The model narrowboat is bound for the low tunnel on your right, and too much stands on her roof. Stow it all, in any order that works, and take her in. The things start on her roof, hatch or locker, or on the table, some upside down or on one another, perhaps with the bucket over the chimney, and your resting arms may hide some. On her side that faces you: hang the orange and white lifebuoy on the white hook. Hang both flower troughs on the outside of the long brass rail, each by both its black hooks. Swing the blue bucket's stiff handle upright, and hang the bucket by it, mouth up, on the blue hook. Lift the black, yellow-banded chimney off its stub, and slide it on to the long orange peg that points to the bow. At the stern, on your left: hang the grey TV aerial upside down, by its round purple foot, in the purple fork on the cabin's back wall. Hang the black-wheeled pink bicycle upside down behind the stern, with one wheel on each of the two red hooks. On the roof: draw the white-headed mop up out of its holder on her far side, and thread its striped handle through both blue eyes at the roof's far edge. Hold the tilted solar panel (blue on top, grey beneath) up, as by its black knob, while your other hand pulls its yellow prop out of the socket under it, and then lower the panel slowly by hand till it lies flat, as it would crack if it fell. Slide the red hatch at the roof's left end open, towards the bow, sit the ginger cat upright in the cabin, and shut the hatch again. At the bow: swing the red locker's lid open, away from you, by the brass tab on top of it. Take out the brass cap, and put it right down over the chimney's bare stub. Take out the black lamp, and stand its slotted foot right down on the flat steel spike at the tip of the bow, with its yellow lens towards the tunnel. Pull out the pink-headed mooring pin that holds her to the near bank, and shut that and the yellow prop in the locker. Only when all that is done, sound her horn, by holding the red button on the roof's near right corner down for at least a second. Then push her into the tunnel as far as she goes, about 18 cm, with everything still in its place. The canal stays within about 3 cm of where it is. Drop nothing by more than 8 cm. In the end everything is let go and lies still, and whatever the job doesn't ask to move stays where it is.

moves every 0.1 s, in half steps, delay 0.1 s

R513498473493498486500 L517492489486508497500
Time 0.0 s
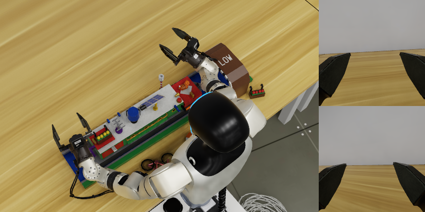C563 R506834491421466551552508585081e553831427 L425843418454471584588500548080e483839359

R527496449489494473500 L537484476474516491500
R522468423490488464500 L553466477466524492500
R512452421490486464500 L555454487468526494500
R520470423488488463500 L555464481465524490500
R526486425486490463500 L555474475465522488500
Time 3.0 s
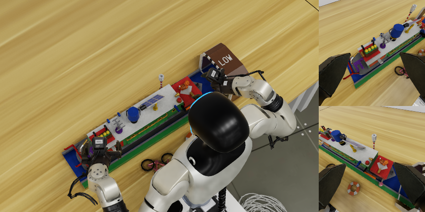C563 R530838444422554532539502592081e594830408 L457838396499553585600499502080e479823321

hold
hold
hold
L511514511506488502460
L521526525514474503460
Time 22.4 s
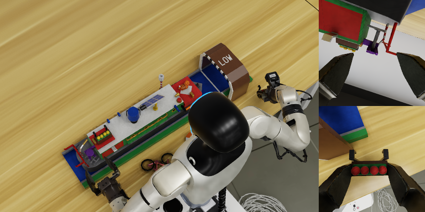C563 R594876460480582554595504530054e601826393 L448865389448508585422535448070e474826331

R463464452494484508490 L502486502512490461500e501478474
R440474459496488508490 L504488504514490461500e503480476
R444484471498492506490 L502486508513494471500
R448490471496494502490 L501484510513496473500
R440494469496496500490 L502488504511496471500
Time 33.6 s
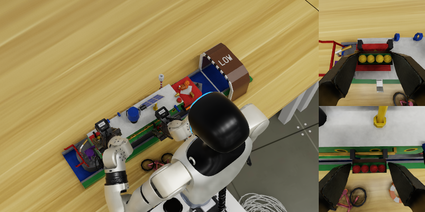C563 R502870424467582548582499558063e552844390 L454859412461572558582499557054e474832344

R502496498e507502510 Le500500500
R498498496e507502512 Le500500500
R507476484
R525472479501494510500
R541470482505486518500
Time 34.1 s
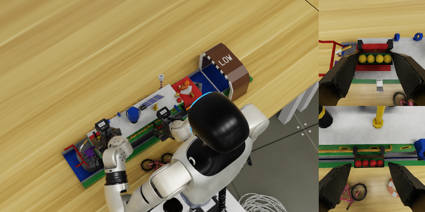C563 R504867422466581547581500558063e558844390 L454859412461572558582499557054e473832344

R550484493509476526500 L504470500502502504490
R548488494508470534500 L510440499504502506490
R548488498510468538500 L532434498509506510490
R544482502510470540500 L546446496509508512490
R536472508514472541500 L554474491504508508490
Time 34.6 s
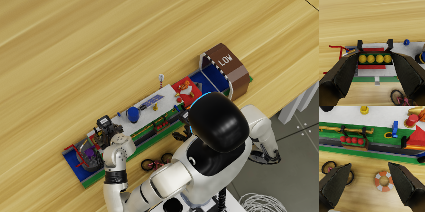C563 R519868421443571542566509575063e584839393 L457850411457567561583502556053e473832344

R531464516516474541500 L554494489502506500490
R522448531524476537500 L555514487498504496490
R518436547530480533500 L553520487498504494490
R509426558531482524500e532444534 L550522489498504494490
R505424562529486517500e522450545 L542520490498502496490
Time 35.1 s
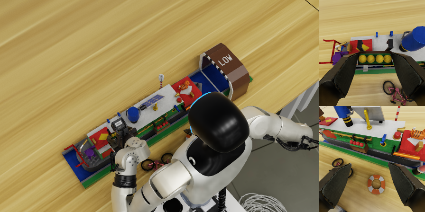C563 R525859425421549536546510588063e603823397 L468851409461568562585500553053e477835343

R501430558523490513500 L534516492498500498490
R509438564516490507500 L534518490496502496490
R518448571514486501500 L534520490496502496490e510504491
R524454577512486497500 L534520490
R517468555508494500500 L538524492496500496490
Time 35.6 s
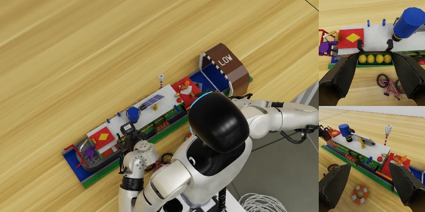C563 R527848437415543530534502594063e606814405 L474855407463570561585499553053e481838342

R508478534506500502500 L542528494496500494490
R503486518506502502500 L540532498
R505490514 L532532502498498498490
R505490512 L522526505
R503490512 L514522507
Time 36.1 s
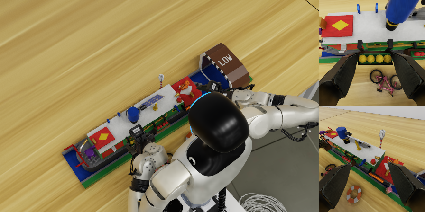C563 R528847440415542530534501594063e606811407 L481860408463571559584498555053e486841342

R501494510 L510520507496498500490
R500496506 L511520509
R500498504e500490508 L511518509498498500490
Re500488508 L509516510
L509514510500498500490
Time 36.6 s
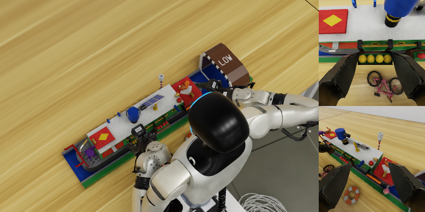C563 R528845441415542531534499594063e606810408 L481864410461572558582499557053e489842344

L508514508
L508508506e516506503
L508504504e514506503
L508504500
L506504496
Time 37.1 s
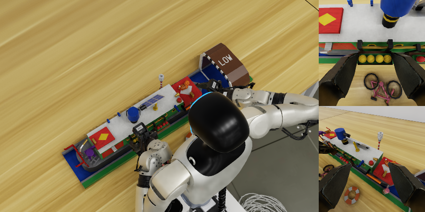C563 R528846441415542531534500594063e606809408 L482865411460571557581499558053e491843345

L508504496
L508504498
L506502500
L506500500
L504500500
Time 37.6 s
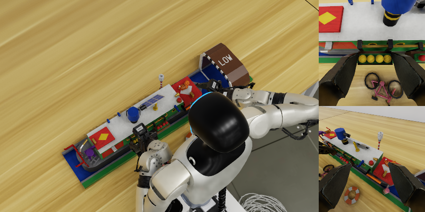C563 R528846441415542531534500594063e606809408 L482866411460572557582499558053e491843345

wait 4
L498504506
L497506510498500498490
L494508508
L494504504
L494502500
L494506502
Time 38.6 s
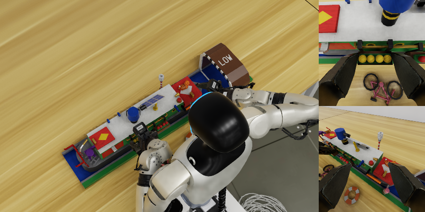C563 R528846441415542531534500594063e606809408 L482866412461573557582499557053e491843346

L496512502
L496516502
L496516500
L494510498
L494504498
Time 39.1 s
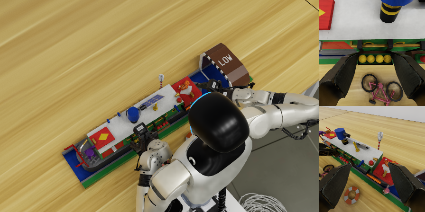C563 R528846441415542531534500594063e606809408 L483869412462573557582498557053e491843345

L494502498
L494502498
L494502498
L496502500
hold
hold
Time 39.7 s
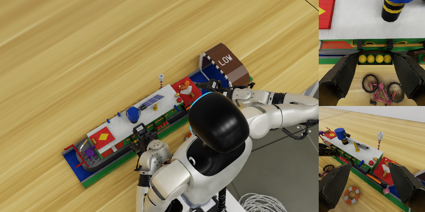C563 R528846441415542531534500594063e606809408 L482869412462573557582499557053e491843345

hold
hold
L500500500500500500514
L500500500500500500509
L500500500500500500505
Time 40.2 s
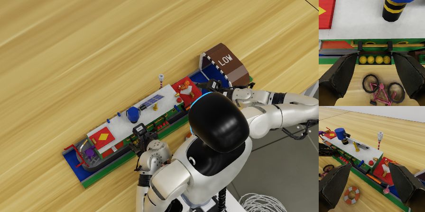C563 R528846441415542531534500594063e606809408 L482869412461573556582499557063e491843345

hold
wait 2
L502476496500502500500
L506454494500506500500
L513448489498518496511
L517458485496528496511
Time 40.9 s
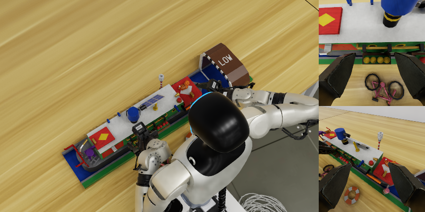C563 R528846441415542531534500594063e606809408 L482863411463573558584500555067e489842346

L517470481494538494506
L519476479494542494500
L525482483494544494500
L533484488494544494500
L540488492494544496500
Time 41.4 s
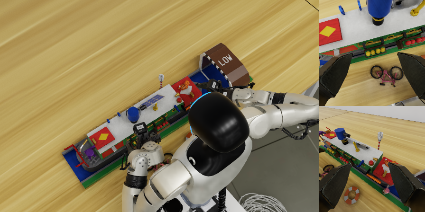C563 R528846441415542531534500594063e606809408 L485858407481576562596501529073e480838345

L544492494494544496500e454464504
L550496495492546496500e456464510
L554500497492544496500
L562506501490544495500
L558512501490544499500e482482535
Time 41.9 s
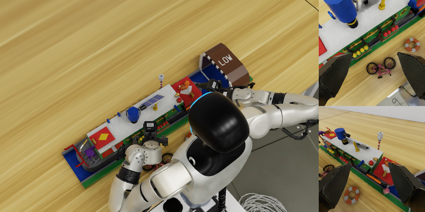C563 R528846441415542531534500594063e606809408 L495857408502579562600501496073e473832349

L562522505490542499500e486488541
L560530505490540501500
L563540513490538501500
L559548515490536505500
L537540510492524506500
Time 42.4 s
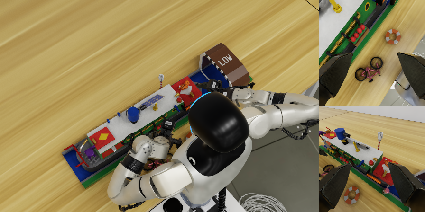C563 R528846441415542531534500594063e606809408 L511863410522582553593498463073e473832358

L533542510494522506500e507500528
L537546516496522504500e506496532
L545546520498522502500
L529534513498514502500
L521526511498510504500
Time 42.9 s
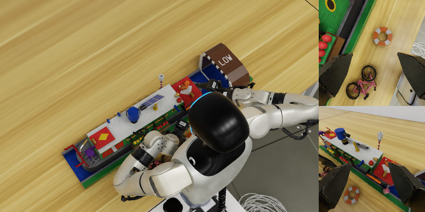C563 R528846441415542531534500594063e606809408 L520872412528584546586499448073e476833365

L521522513498510502500
L523522515498510502500
L515520511500508502500
L513516509500506502500
L511512509500506500500
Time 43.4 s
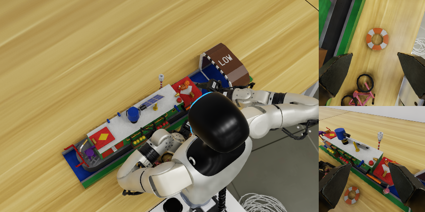C563 R528846441415542531534500594063e606809408 L524877414530585542582500442073e479834368

L511510511
L511508509500504500500
L511508509500506502500
L509506510
L502502508
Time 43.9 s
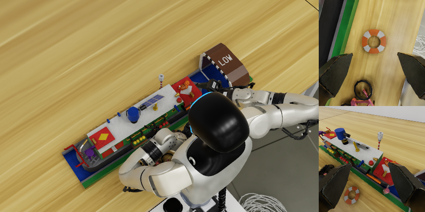C563 R528846441415542531534500594063e606809408 L526879415532586540579500438073e480834370

L500498506
L498496506
L498496506
L498496506
L498498506
L500498504
L500498504
hold
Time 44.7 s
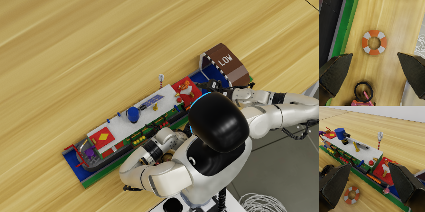C563 R528846441415542531534500594063e606809408 L527879416532586540579500438073e481834371

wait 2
L507514510
L513524517502500498500
L515530517
L507522510
L504512504
L500506500
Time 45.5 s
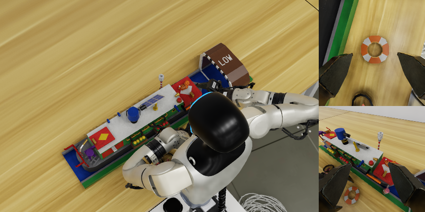C563 R528846441415542531534500594063e606809408 L529883419532585541579500439073e483834373

L504510500
L504514504
L506518504
L506518504
L504514502
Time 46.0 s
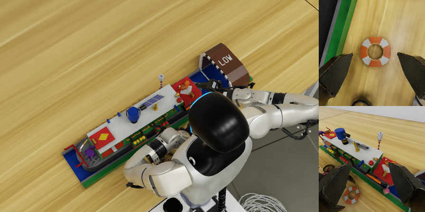C563 R528846441415542531534500594063e606809408 L529885420532585542579500439073e484834374

L504516502
L506516502
L506514502
L504510498
L502506496
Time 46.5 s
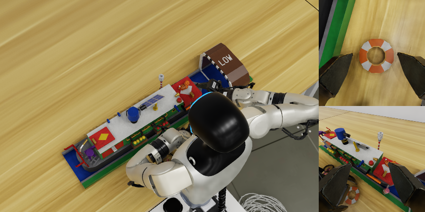C563 R528846441415542531534500594063e606809408 L530888421532585542579500439073e485835374

L502504496
L504504496
L502504496
L502502496
L502502496
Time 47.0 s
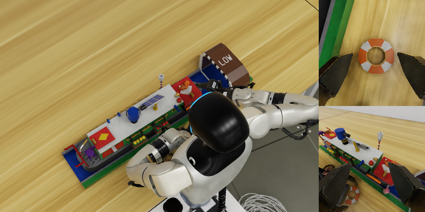C563 R528846441415542531534500594063e606809408 L530888421532585541579500439073e485835374

hold
hold
hold
hold
L500500500500500500474
L500500500500500500474
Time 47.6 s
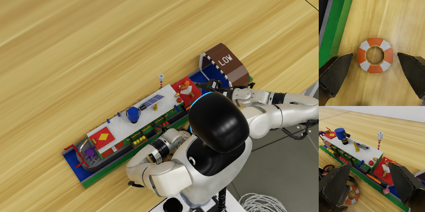C563 R528846441415542531534500594063e606809408 L530888421532585541579500439067e485835374

L500500500500500500486
L500498500500500500492
L500498500500500500492
L500500500500500500492
hold
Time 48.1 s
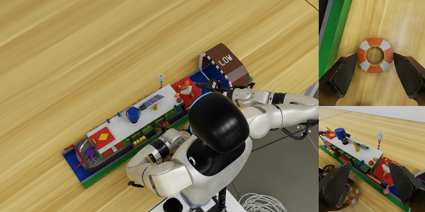C563 R528846441415542531534500594063e606809408 L531888421533585541579500438056e485835374

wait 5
L496474500
L494450500502500502490
L475436489508500506490
L459440478514502509490
L457452476516502509490
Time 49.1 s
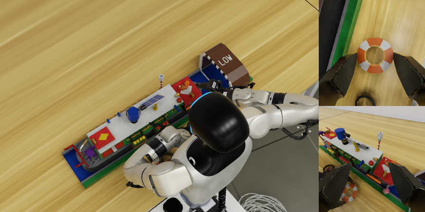C563 R528846441415542531534500594063e606809408 L527881420529585544579504439056e482834373

L462452472518504509490
L456450470521504511490
L455452472519504511490
L457452472518504509490
L450454471521502511490
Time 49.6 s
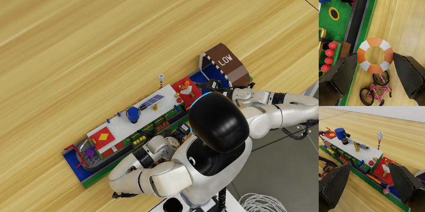C563 R528846441415542531534500594063e606809408 L513871413521580556577522440055e471828362

L455458474521502511490
R501516474498486500500 L455460478525504513490
R499532450496474498500 L451464473527504515490
R500530454496476496500e500500502 L463472480523504513490
R499536448496472496500e498504504 L467474482525506513490
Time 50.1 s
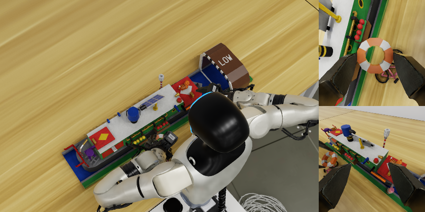C563 R528849437413543523526501596063e606810408 L501865407512574566574538445055e464820350

R497542438496466496500 L457478478529506515490
R498534454496476496500 L465486482521504513490
R496536454496474496500 L473486485525506513490
R491542446494466494500 L459492482529504517490
R487552441494460494500 L439496473533502524490
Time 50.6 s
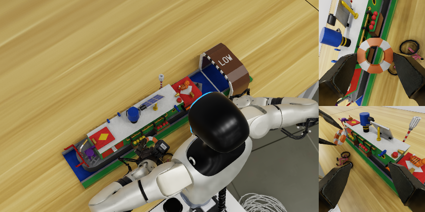C563 R526856427411545504505503600063e605812409 L491862403505562578568555452055e463811338

R489556438492458492500 L445494477537506524490
R489560440491458490500 L447498477535506526490
R487560445491458490500 L449502477535506526490
R483560449491458490500 L451506481533504526490
R482562453489458491500 L455510480533504526490
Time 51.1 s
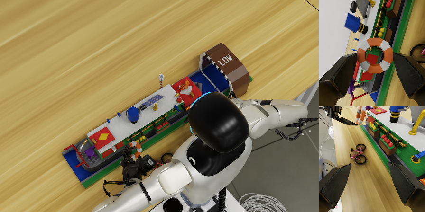C563 R521867415416547471471507595063e598823413 L477861398496536593553580472055e465808331

R492544466491472490500 L471508485521502517490
R493540472494476492500 L477510487517502515490
R489534477496476494500 L477510489517500515490
R481534481496474494500 L479514489519500517490
R493524484496482494500 L483510489511500513490
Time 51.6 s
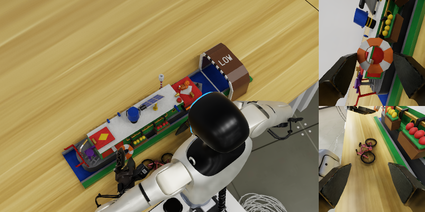C563 R517875410425548454454512588063e590830416 L472863397494519598544589485055e466813332

R493520486496486496500 L486508491509500512490
R491516486498486498500 L486508491509500510490
R487516489498486500500 L487510491509500510490
R491516490498486498500 L487508491507500510490
R491514490498488498500 L488506493506500508490
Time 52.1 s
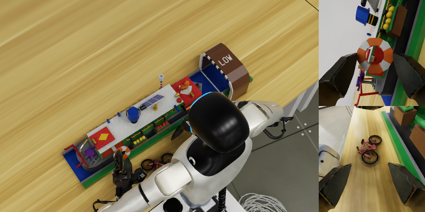C563 R514879408432549445445515582063e583833418 L470864397493509599537593494055e467818334

R491512490498488498500 L488506493506500508490
R491512490498488498500 L488508493506500508490
R494508492498490500500 L489506491502500506490
R496504494 L494506492
R498500496 L496504492
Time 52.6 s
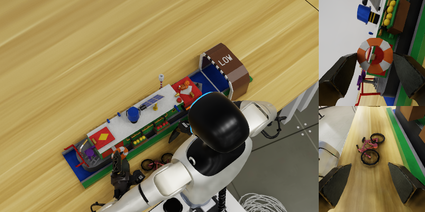C563 R513881407436549441440516578063e580835419 L469865397493504600534594498055e468820335

R498498496 L496504492
R496498496 L496504492
R498498496 L496504492
L496502494
L498502496
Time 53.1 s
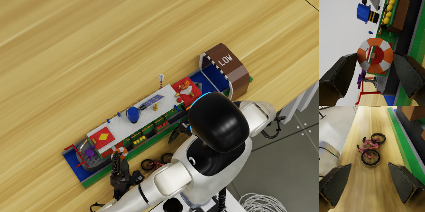C563 R513881407437548440439516577063e579835419 L468865396492505600533594498055e468820335

hold
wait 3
L493500510502500502490
L485500521
L487498521
L485498523504500500490
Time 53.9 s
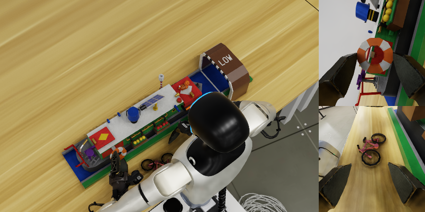C563 R513881407437548440439516577063e579835419 L467865397493505600532595498055e467821336

L485498523
L481498525
L485498517
L491496513
L492496508
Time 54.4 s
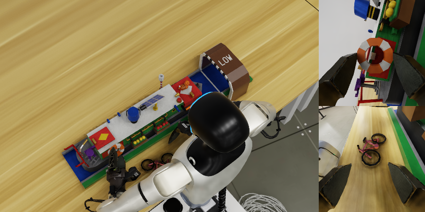C563 R513881407437548440439516577063e579835419 L465866400494504600532595498055e467822338

L495500510
L493506510
L492506508
L490506509
L492508508
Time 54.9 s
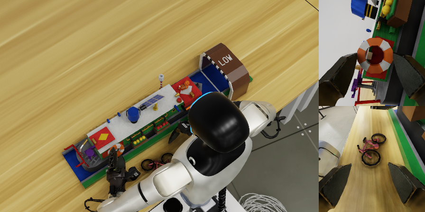C563 R513881407437548440439516577063e579835419 L465868401494504600532595498055e468823339

L494506508
L494502504
L496500504
L496498504
L498498506
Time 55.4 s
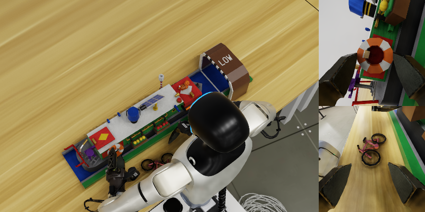C563 R513881407437548440439516577063e579835419 L464869401494503600532595499056e468825340

L498498506
L496498504
L496498504
hold
hold
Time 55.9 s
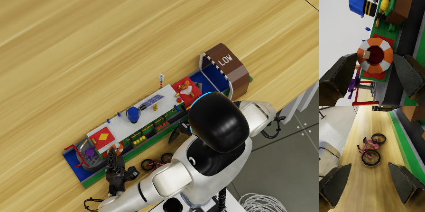C563 R513881407437548440439516577063e578835419 L464869402494503600533595499056e468825340

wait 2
R492508492506492502500
R483516487512484503500
R481524483516480505500
R485526483516480505500
R491520488510486503500
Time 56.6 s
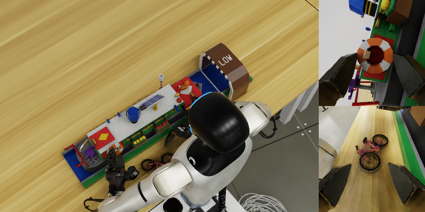C563 R509884404442551437430507571063e575836420 L464868402493503600533595499056e468825340

R498512496504494500500
R502506498
R498506494
R491508490
R489512489
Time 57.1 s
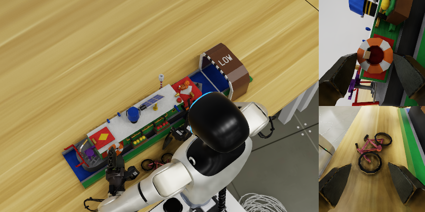C563 R508885403444552436428506569063e572837419 L464868402493503600532595499056e468825340

R489512489
R494510492
R492510492
R491510490
R491508490
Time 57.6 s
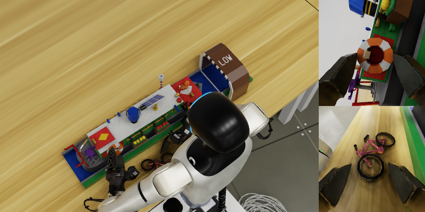C563 R507887401444552436428506569063e570838418 L464868402493503600532595499056e468825340

R496506496
R498504498
hold
hold
hold
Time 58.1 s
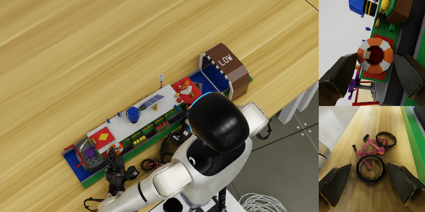C563 R506888400444552436428506569063e569839418 L464868402493503600532595499056e468825340

hold
hold
hold
R500500500500500500474 L500500498500502500515
R500500500500500500474 L500500498500502500515
R500500500500500500486 L502500500500502500510
